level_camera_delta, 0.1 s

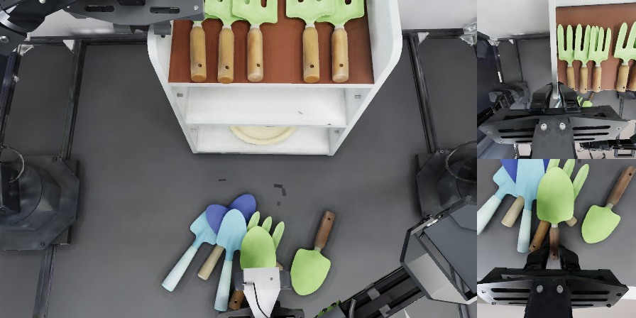R 24 771 -49, -1 93 36, 100 -1 3, 19. L -119 395 311, -2 94 34, 100 3 -2, 11. Camera 791, -2 95 31, 100 2 0

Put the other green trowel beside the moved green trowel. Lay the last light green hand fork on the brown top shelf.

R500476500500500501481 L500500500500500500489
